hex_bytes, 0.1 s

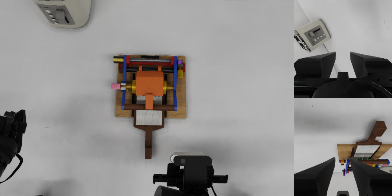R 104 638 -10, 1 82 57, -100 -1 2, 30. L -313 587 92, -2 64 77, -43 69 -58, 30. Camera 759, 0 97 24, 100 0 0

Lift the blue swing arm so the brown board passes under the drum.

8017DC7F4800800800A618008008007F7804802A8B
